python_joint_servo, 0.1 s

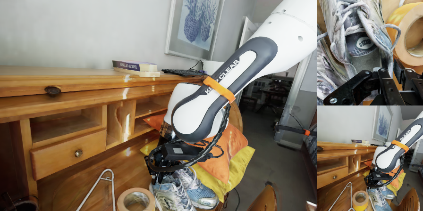R joints 5 23 2 -126 18 157 28, 579 81 83, 11 15 -98, 60 78 19, 14. Camera 368 468 472, 51 -82 -27, -83 -55 11
arm.servo_j([0.084, 0.403, 0.033, -2.205, 0.310, 2.746, 0.487])
arm.gripper.move(0.014)

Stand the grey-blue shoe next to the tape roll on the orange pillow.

arm.servo_j([0.087, 0.380, 0.026, -2.213, 0.303, 2.737, 0.497])
arm.gripper.move(0.000)
